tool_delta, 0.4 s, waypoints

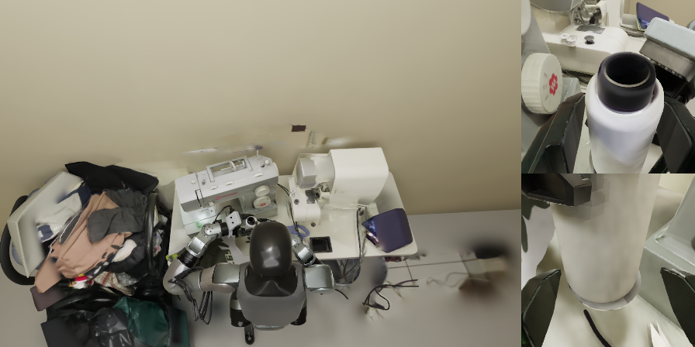R -6 1065 341, -85 32 41, 44 1 90, 76. L -11 991 342, 92 26 30, 32 -1 -95, 47. Camera 1182, 1 87 49, 100 -2 0

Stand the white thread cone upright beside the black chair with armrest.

R464502509490466504459 L514495439504500499456
